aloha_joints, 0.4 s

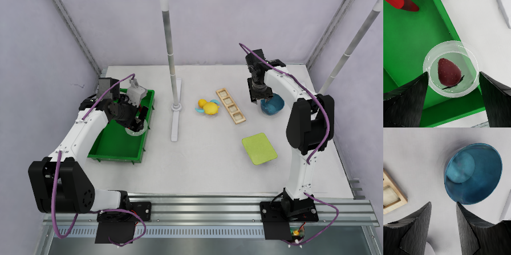R joints 13 119 102 -54 19 6, 444 -254 104, 37 -25 -89, 2 -96 28, 34. L joints -2 80 63 -43 14 27, 320 274 139, 47 -26 -84, -52 -85 -3, 69. Camera -118 20 847, 50 3 -87, 0 -100 -4
[-0.027, 1.402, 1.099, -0.751, 0.240, 0.475, 0.81, 0.231, 2.075, 1.780, -0.939, 0.335, 0.103, 0.40]

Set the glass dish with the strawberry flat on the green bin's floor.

[0.145, 1.484, 1.080, -0.745, 0.385, 0.727, 0.34, 0.231, 2.075, 1.780, -0.939, 0.335, 0.103, 0.40]
